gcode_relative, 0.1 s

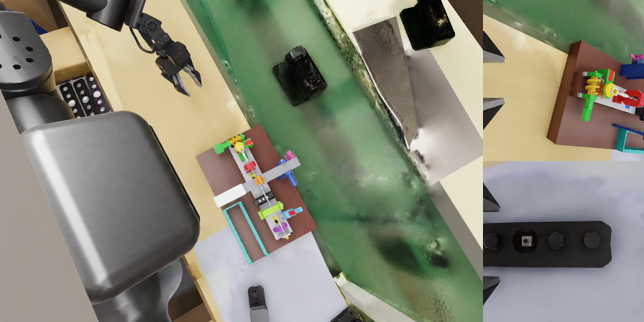R 74 -407 32, 2 5 -100, 93 -36 1, 68. L 239 334 151, 16 -59 -79, -96 -27 0, 38. Camera 192 -67 973, 8 16 -98, 88 -48 0

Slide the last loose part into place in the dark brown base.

T1 G91 G1 X0.2 Y0.3 Z-3.3 A0.0 B0.0 C0.0 S63.9
